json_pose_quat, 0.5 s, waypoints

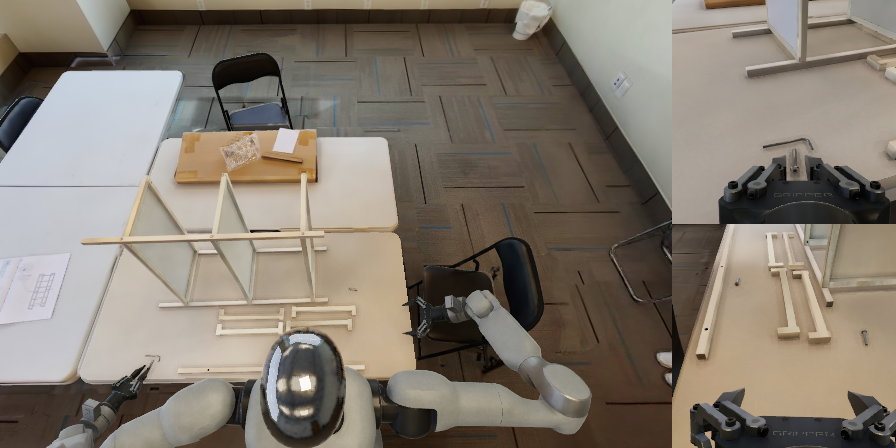R 318 -299 111, 8 76 -64, 100 -10 0, 102. L 173 632 15, 82 -24 -53, -28 -96 0, 20. Camera -97 -46 1387, 55 -1 -84, -1 -100 1
{"right": {"position": [0.318, -0.299, 0.111], "rotation": [0.282, -0.671, -0.609, -0.314], "gripper": 0.102}, "left": {"position": [0.173, 0.632, 0.015], "rotation": [0.068, 0.865, -0.123, 0.482], "gripper": 0.020}}

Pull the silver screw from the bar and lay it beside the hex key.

{"right": {"rotation": [0.281, -0.672, -0.609, -0.314], "gripper": 0.101}, "left": {"position": [0.122, 0.647, 0.082], "rotation": [0.066, 0.868, -0.122, 0.477], "gripper": 0.077}}
